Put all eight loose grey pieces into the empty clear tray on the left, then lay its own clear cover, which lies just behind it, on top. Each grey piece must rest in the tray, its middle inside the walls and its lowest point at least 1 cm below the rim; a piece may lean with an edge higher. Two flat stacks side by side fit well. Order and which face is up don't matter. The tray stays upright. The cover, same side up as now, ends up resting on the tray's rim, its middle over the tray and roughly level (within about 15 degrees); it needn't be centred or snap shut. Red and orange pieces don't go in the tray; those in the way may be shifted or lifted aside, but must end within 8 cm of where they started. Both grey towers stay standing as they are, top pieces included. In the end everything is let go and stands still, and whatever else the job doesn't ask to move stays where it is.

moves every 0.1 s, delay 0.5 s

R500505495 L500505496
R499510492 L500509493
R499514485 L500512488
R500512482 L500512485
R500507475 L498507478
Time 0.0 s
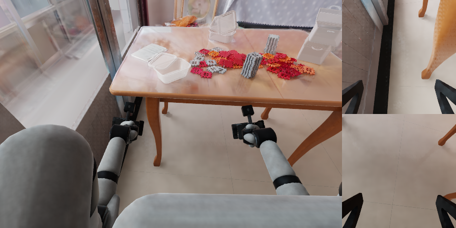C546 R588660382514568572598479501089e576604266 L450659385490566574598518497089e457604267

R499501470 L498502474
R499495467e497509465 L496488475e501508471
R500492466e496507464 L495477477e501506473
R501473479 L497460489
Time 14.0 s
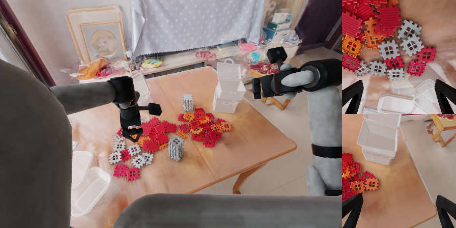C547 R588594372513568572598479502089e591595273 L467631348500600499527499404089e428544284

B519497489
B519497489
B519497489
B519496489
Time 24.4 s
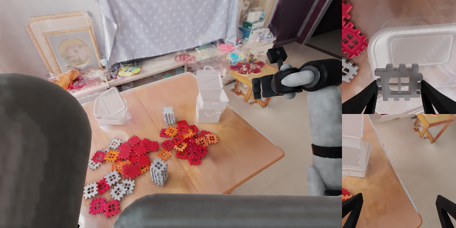C546 R586591372514568572598479501089e589593273 L417650280500600500456500410052e413518250

hold
hold
hold
hold
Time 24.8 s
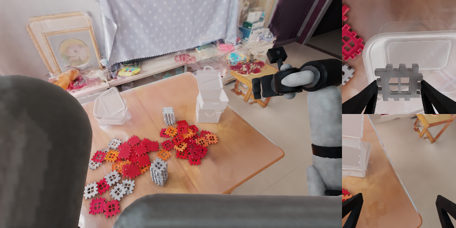C546 R586591372514568572598479501089e589593273 L417651279501600500458500409052e413519250

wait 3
L499512499500498500500
L500524498500496500500
L502529498
L504527502
L501520503
L501515502
L500507503500500500514
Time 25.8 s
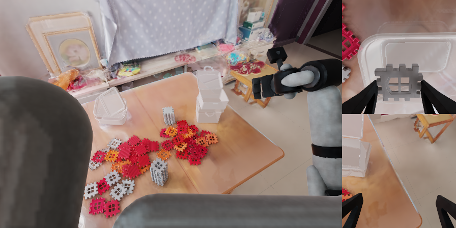C546 R586591372514568572598479501089e589593273 L416656277500600499461499408052e413522251

L500502504500500501507
L499499504
L500499503
L500499503
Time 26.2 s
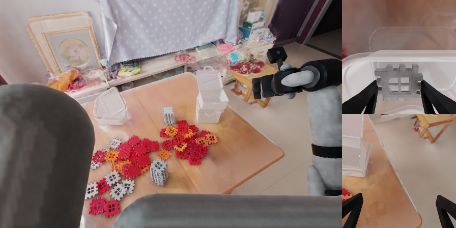C546 R586591372514568572598479501089e589593273 L417665276501600499461499408052e412530255

L500499503
L500499503
L500489501
L501479501
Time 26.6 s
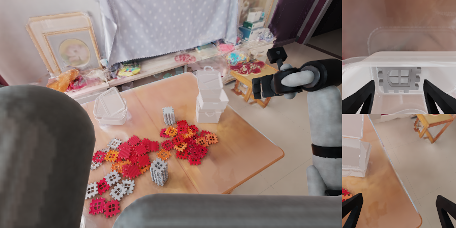C546 R586591372514568572598479501089e589593273 L417666277500600499462499408060e412532255

L501462503
L499453503
L507464512501503500507
L514479520501505499507
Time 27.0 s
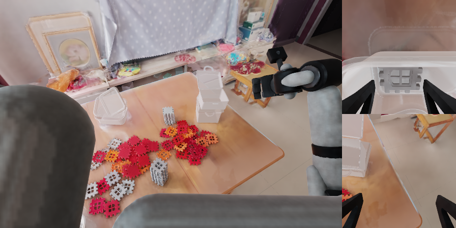C546 R586591372514568572598479501089e589593273 L417665277500600499462499408060e412529254

L524491523501506498500
L527496526501506498500
L527498527501506498500
L525499528501506498500
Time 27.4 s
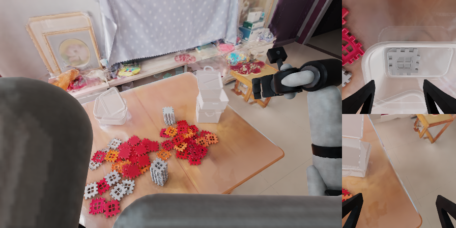C546 R586591372514568572598479501089e589593273 L419650280500600499461499408062e413521251

L525499528502506498500
L526500527502506498500
L526500526501506498500
L526501526501506498500
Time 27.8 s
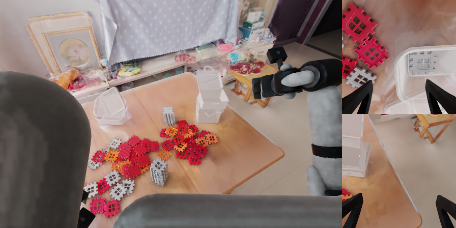C546 R586591372514568572598479501089e589593273 L428649287503600498455500411065e413520251

L515500517501503499500
L513501513501503499500
L512501514501503500500
L513502517501503500500
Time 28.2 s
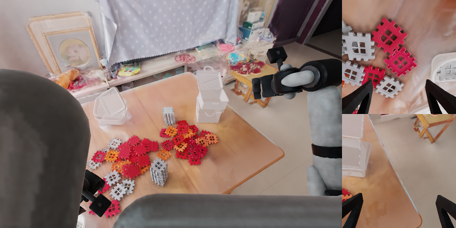C546 R586591372514568572598479501089e589593273 L439650298506600499447502415065e412525256

L509501511
L503505506500501500500
L501508504
L503508504
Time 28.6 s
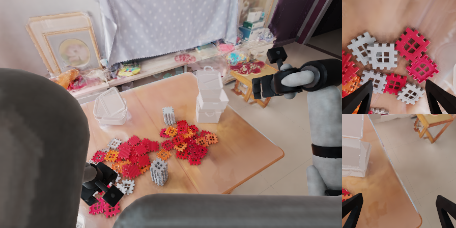C546 R586591372514568572598479501089e589593273 L446650305508600500443504418065e412529259

L504507502
L502507502500501500500
L500506503
L502506502
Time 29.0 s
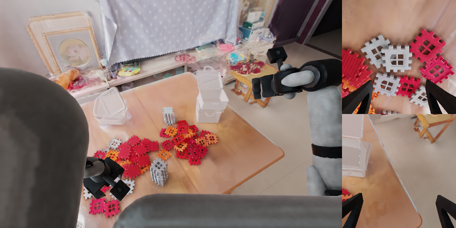C546 R586591372514568572598479501089e589593273 L449652309508600500441505419065e413533262

L502505502
L500503501
L498501500
L497500500
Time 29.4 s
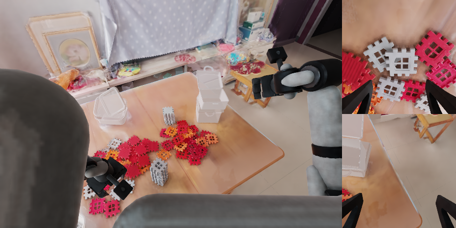C546 R586591372514568572598479501089e589593273 L451654310509600500441505420065e413535264

L498500500
hold
L498511497500500505500
L497523494499499509500
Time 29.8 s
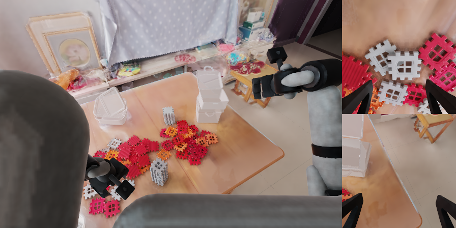C546 R586591372514568572598479501089e589593273 L451656310509600500440505420065e414538265

L503525492498499505500
L506522493
L502515498
L502510500
L504504502501500499480
L502501502501500499480
L501499502501500499490
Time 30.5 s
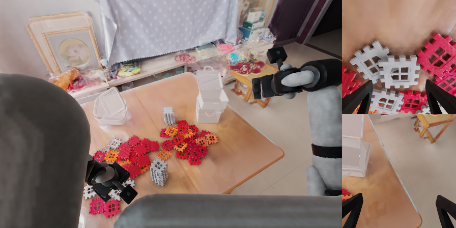C546 R586591372514568572598479501089e589593273 L450665308500600499441499419065e414543266

L501499501500500499494
L501499500500500500494
L501499500500500500494
L502491499500501499504
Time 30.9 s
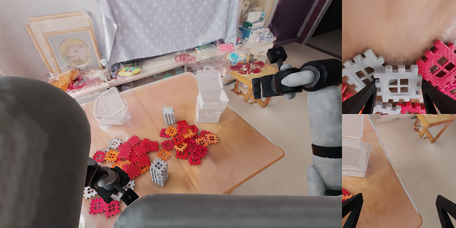C546 R586591372514568572598479501089e589593273 L450667308500600499441499419052e415546267

L502482500
L490474488500498500500
L477470476500496501500
L466470465499494501500
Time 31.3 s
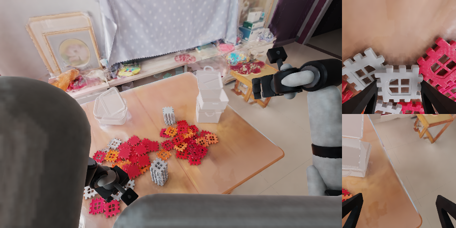C546 R586591372514568572598479501089e589593273 L450667309500600499442499419052e415545267

L464468466500494501500
L468473471501495501500
L474480473500495501500
L476489474500496500500
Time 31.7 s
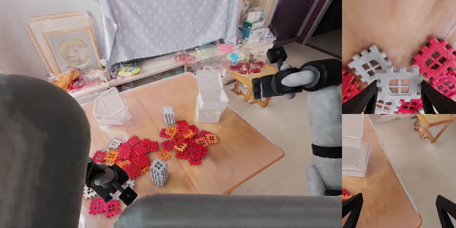C546 R586591372514568572598479501089e589593273 L448660304501600499443500418052e414538263

L479493474500496499500
L475496471500496500500
L474498469499496501500
L474499467498496501500
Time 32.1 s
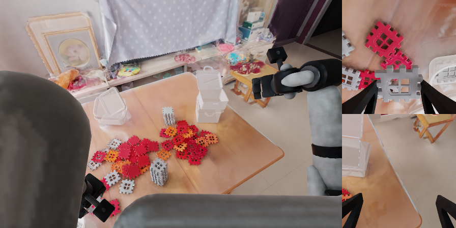C546 R586591372514568572598479501089e589593273 L434650291499600499449499414052e413524254

L476498471499496500500
L484498481
L487498482499498501500
L488498483500498500500
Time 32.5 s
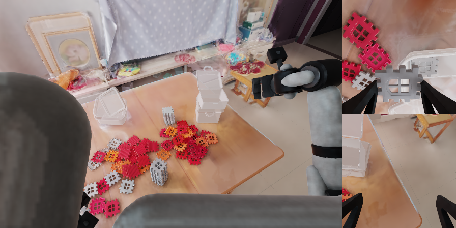C546 R586591372514568572598479501089e589593273 L426648281501600500454501411052e413518249

L488499480
L488499485499498500500
L493501489
L495503491
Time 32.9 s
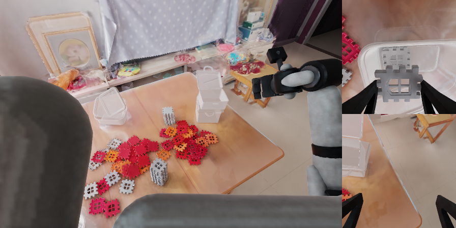C546 R586591372514568572598479501089e589593273 L419648274500600500457500410052e414515247

L495505491499499500500
L497504492
L499504493500499500500
L498504493
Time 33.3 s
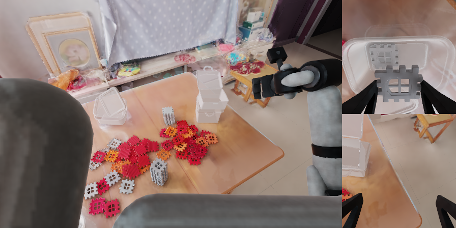C546 R586591372514568572598479501089e589593273 L415648269501600500459500409052e414515247

L497505493500499499500
L498503495
L500501498
hold
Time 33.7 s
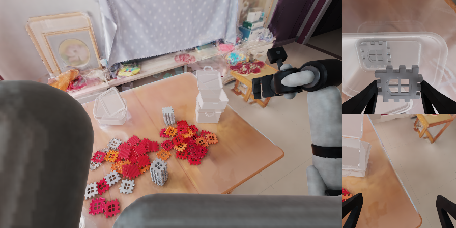C546 R586591372514568572598479501089e589593273 L413650266500600500460500409052e414516247

hold
hold
hold
L501512501499499500500
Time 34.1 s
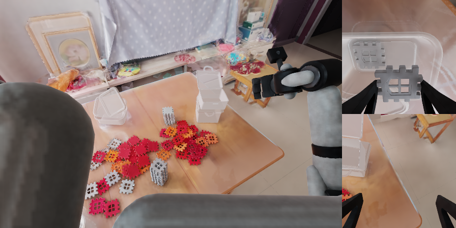C546 R586591372514568572598479501089e589593273 L411651265500600500460500408052e414517248

L500524503
L502529503
L503527502
L502520500
L502515501
L500507502501499500514
L499501502501499501507
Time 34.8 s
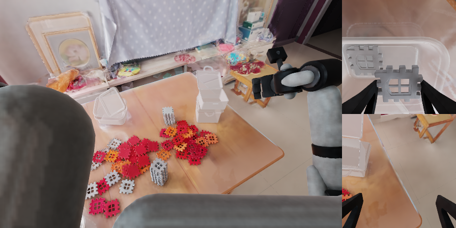C546 R586591372514568572598479501089e589593273 L412659265501600499461499408052e412523251

L498499501
hold
hold
hold
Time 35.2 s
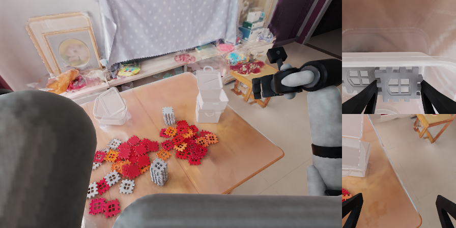C546 R586591372514568572598479501089e589593273 L412666265501600499461499408056e411530253

hold
L499489500
L500480500
L500465502
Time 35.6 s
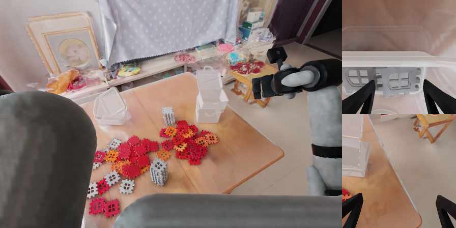C546 R586591372514568572598479501089e589593273 L412666265500600499462499408060e412529253

L498455504
L502463514500495500508
L505476522500489501508
L513489528501487500505
L517495533501486500500
L515498533500486500500
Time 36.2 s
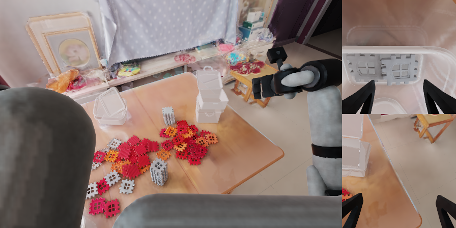C546 R586591372514568572598479501089e589593273 L413655266501600499462500407060e413522250

L519498534501487499500
L519499534501487499500
L518499533501487499500
L518498533501487499500
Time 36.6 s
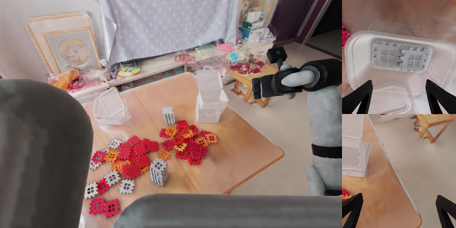C546 R586591372514568572598479501089e589593273 L416649274500600498481498402066e414516248

L519498533500487500500
L519499533500487500500
L521499534501487499500
L521500532501488498500
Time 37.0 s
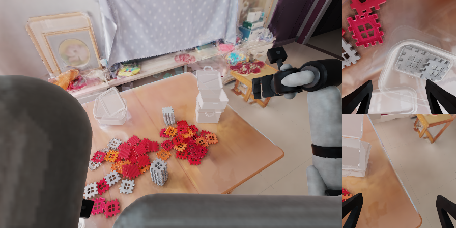C546 R586591372514568572598479501089e589593273 L422649287500600499501499400066e413520251

L520500532501488499500
L518500533501487499500
L516501533501487500500
L510500521501492500500
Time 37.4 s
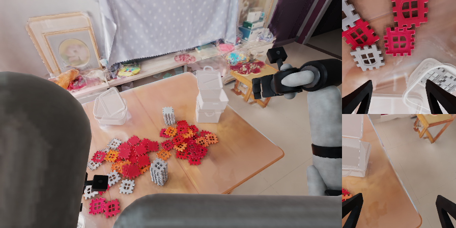C546 R586591372514568572598479501089e589593273 L428649297499600499520499402066e412525256

L511502516501493499500
L509502517500491500500
L509502521501492500500
L511501513501496499500
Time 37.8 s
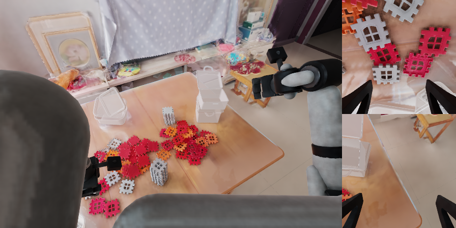C546 R586591372514568572598479501089e589593273 L436650311500600499541499409066e413533262

L505506506500497500500
L501508504
L502508505500498500500
L503506505
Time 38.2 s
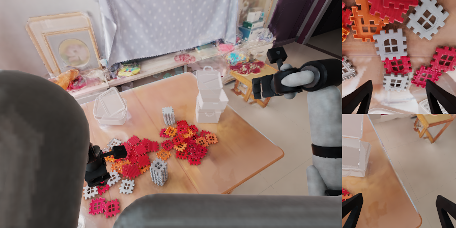C546 R586591372514568572598479501089e589593273 L439650317500600499550499413066e414538266

L502506505
L502506505501499500500
L501506505500498500500
L501503504
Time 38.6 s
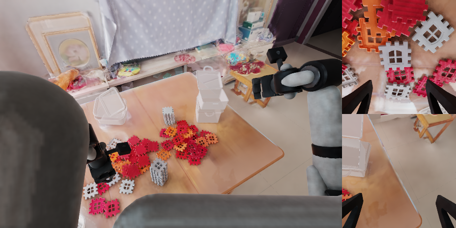C546 R586591372514568572598479501089e589593273 L441653320501600499553499415066e415542269

L501501502
hold
hold
hold
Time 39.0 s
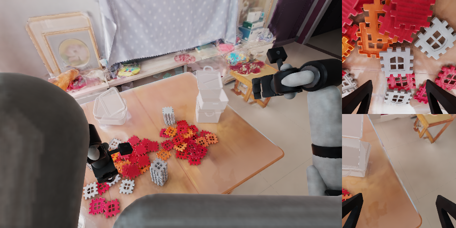C546 R586591372514568572598479501089e589593273 L442656321501600500555499416066e415545270

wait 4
L499511499
L498522498
L499525497
L503521499
L503514503
L502510503
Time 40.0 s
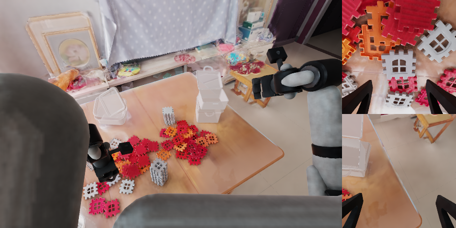C546 R586591372514568572598479501089e589593273 L442657322500600499556499417066e416547271

L501504502502500500479
L501500503502500500479
L501499502501501500490
L500499501500501500494
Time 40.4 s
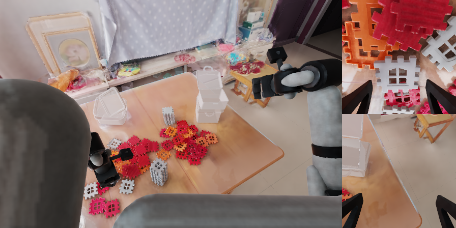C546 R586591372514568572598479501089e589593273 L441667321500600498556498417066e417553272

L502498501501501500494
L502498501501501500494
L500491501500500500504
L500482501
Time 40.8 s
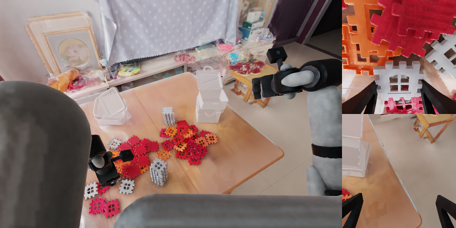C546 R586591372514568572598479501089e589593273 L441668321500600499556499417052e418554272

L496476495500505500500
L489474488500509501500
L483476478500514501500
L481476475500518501500
L479477472500519501500
L479476473500519501500
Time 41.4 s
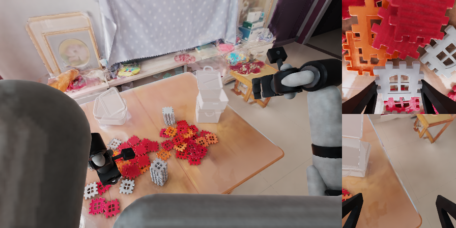C546 R586591372514568572598479501089e589593273 L442663321501600499554499416052e416550270

L480480472500519501500
L479484472500518501500
L479490469500518501500
L480494468500518501500
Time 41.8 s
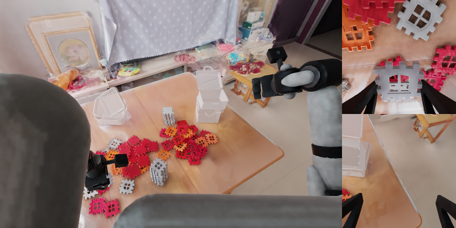C546 R586591372514568572598479501089e589593273 L436655311501600499531499405052e413537264

L481496467500518501500
L481497470500517501500
L486498478499509500500
L487499482500507501500
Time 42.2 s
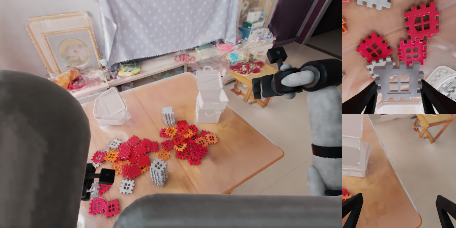C546 R586591372514568572598479501089e589593273 L430650301501600500507500400052e412526257

L490498483500510500500
L489499479499509500500
L488499483500507501500
L493502488500505501500
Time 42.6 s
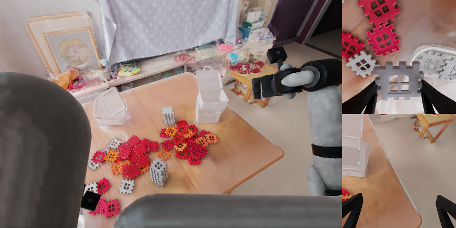C546 R586591372514568572598479501089e589593273 L423648289501600499481499402052e413520251

L496505490499503500500
L497505492499503500500
L497505493500503500500
L499505494500503499500
